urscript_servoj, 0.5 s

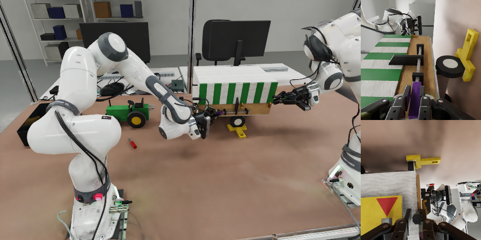R joints -124 -40 105 -138 90 69 27, 442 -390 184, 4 95 -31, -100 5 3, 17. L joints 2 51 -48 -124 -148 121 -69, 425 -53 141, 42 -91 1, -2 -2 -100, 16. Camera -546 287 723, 84 -11 -53, -13 -99 1
servoj([-2.1556, -0.6941, 1.8310, -2.4141, 1.5697, 1.2016, 0.4748]) # right
rq_move(205) # right
servoj([0.0317, 0.8820, -0.8304, -2.1580, -2.5842, 2.1153, -1.2014]) # left
rq_move(207) # left

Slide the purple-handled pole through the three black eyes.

servoj([-2.1545, -0.6951, 1.8336, -2.4144, 1.5786, 1.2068, 0.4753]) # right
servoj([0.0283, 0.9007, -0.8422, -2.1384, -2.5803, 2.1340, -1.1894]) # left
rq_move(254) # left
